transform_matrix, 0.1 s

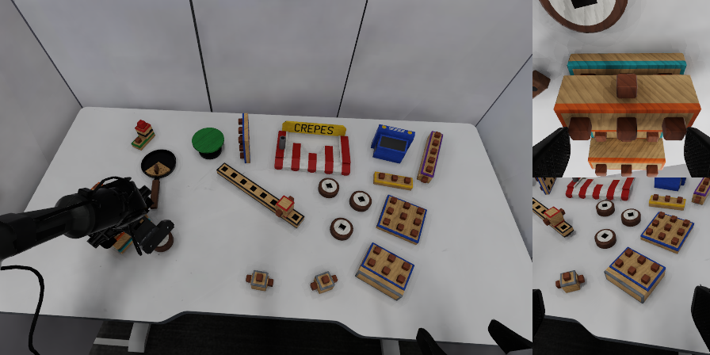R 103 -263 227, 82 21 -53, 19 -98 -10, 99. L 304 325 78, 26 44 -86, -87 49 -2, 77. Camera 20 -8 695, 56 4 -83, 7 -100 0
right matrix: 0.540 0.188 0.820 0.103 0.019 -0.977 0.212 -0.263 0.841 -0.098 -0.531 0.227; gripper: 0.099
left matrix: -0.413 -0.873 0.261 0.304 -0.756 0.488 0.436 0.325 -0.508 -0.017 -0.861 0.078; gripper: 0.077

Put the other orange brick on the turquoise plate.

right matrix: 0.540 0.188 0.820 0.103 0.019 -0.977 0.212 -0.263 0.842 -0.098 -0.531 0.227
left matrix: -0.416 -0.871 0.260 0.303 -0.755 0.490 0.436 0.326 -0.507 -0.014 -0.862 0.074; gripper: 0.036
